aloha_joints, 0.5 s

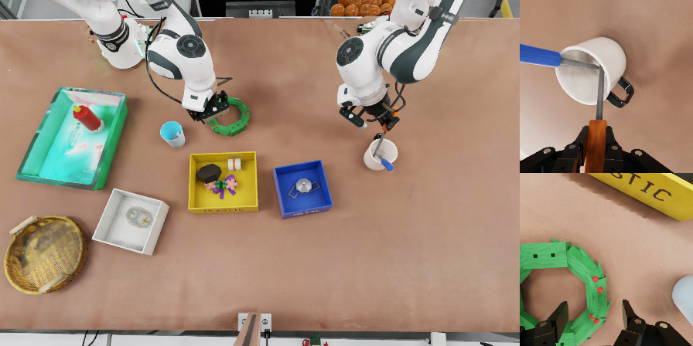R joints 8 16 39 -139 -22 149 36, 314 -155 63, 2 -2 -100, 50 -87 2, 64. L joints -61 -3 29 -145 40 123 -7, 391 422 145, 12 53 -84, -78 -48 -41, 21. Camera 860 33 1039, -32 -1 -95, 0 100 -1
[-1.070, -0.047, 0.499, -2.539, 0.700, 2.143, -0.129, 0.24, 0.144, 0.273, 0.688, -2.426, -0.381, 2.603, 0.634, 0.72]

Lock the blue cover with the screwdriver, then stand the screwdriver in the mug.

[-1.070, -0.047, 0.500, -2.539, 0.699, 2.143, -0.126, 0.00, 0.176, 0.316, 0.646, -2.422, -0.441, 2.633, 0.683, 0.72]
